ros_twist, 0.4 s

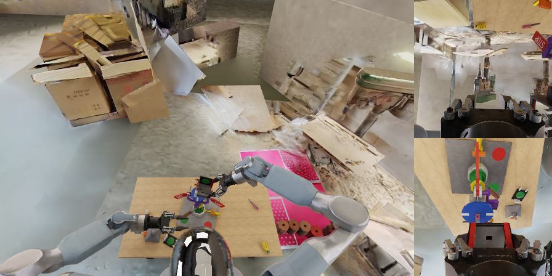R 465 -46 712, 8 63 -78, -98 17 4, 76. L 305 72 681, 4 -99 -15, 100 4 -3, 42. Camera -59 1 1676, 68 -3 -74, -1 -100 2

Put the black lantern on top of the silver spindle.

right_twist: {linear: {x: 0.042, y: 0.059, z: 0.033}, angular: {x: -0.26, y: 0.01, z: -0.09}}
right_gripper: {position: 0.057}
left_twist: {linear: {x: 0.000, y: 0.000, z: 0.000}, angular: {x: 0.00, y: 0.00, z: 0.00}}
left_gripper: {position: 0.042}
